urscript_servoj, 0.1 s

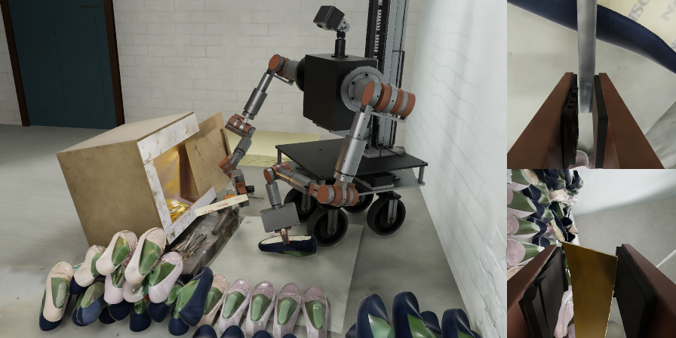R joints -63 81 39 -59 -29 -37 -28, 408 85 279, 18 98 5, 16 -8 98, 27. L joints -106 -88 159 -85 -25 101 27, 265 194 106, -19 22 -96, -93 28 24, 8. Camera 945 1679 1012, -32 -88 -34, -94 34 0
servoj([-1.1043, 1.4201, 0.6791, -1.0243, -0.4977, -0.6502, -0.4832]) # right
rq_move(160) # right
servoj([-1.8580, -1.5360, 2.7811, -1.4750, -0.4394, 1.7659, 0.4668]) # left
rq_move(226) # left

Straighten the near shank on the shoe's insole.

servoj([-1.1047, 1.4175, 0.6759, -1.0245, -0.4980, -0.6511, -0.4802]) # right
rq_move(176) # right
servoj([-1.7941, -1.5991, 2.7135, -1.4952, -0.3506, 1.8628, 0.2618]) # left
rq_move(247) # left
